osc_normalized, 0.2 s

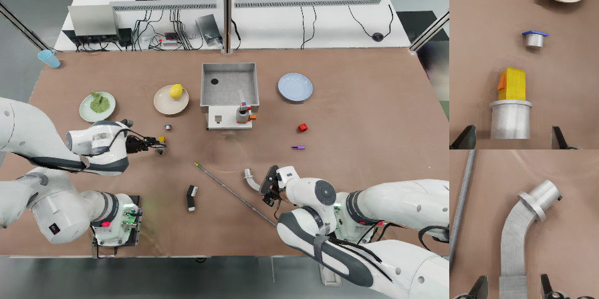R 76 -163 69, 17 27 -95, 87 -48 2, 52. L 286 375 86, 30 -42 -86, 18 -86 48, 72. Camera -54 20 937, 35 1 -94, -1 -100 -1

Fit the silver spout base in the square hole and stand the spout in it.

[-0.010, 0.000, -0.009, -0.010, -0.002, -0.005, -0.23, -0.008, 0.009, -0.009, 0.000, 0.000, 0.000, -0.69]
